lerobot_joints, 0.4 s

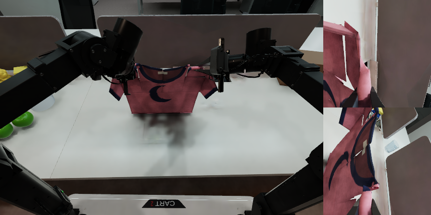R joints 5 93 90 -34 -58 -84, 405 -123 312, 33 88 -34, 70 1 71, 12. L joints -39 92 102 -53 -35 -118, 395 118 318, 78 7 -62, 61 5 79, 11. Camera -50 0 621, 66 1 -75, 1 -100 0
{"right_j1.pos": 4.6, "right_j2.pos": 92.5, "right_j3.pos": 89.7, "right_j4.pos": -34.0, "right_j5.pos": -57.6, "right_j6.pos": -84.1, "right_grip.pos": 13, "left_j1.pos": -38.7, "left_j2.pos": 92.2, "left_j3.pos": 102.0, "left_j4.pos": -53.1, "left_j5.pos": -34.5, "left_j6.pos": -118.5, "left_grip.pos": 13}

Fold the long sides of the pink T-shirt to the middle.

{"right_j1.pos": 5.7, "right_j2.pos": 89.9, "right_j3.pos": 76.6, "right_j4.pos": -47.2, "right_j5.pos": -58.9, "right_j6.pos": -87.2, "right_grip.pos": 0, "left_j1.pos": -40.9, "left_j2.pos": 91.9, "left_j3.pos": 94.9, "left_j4.pos": -68.1, "left_j5.pos": -23.2, "left_j6.pos": -128.1, "left_grip.pos": 0}
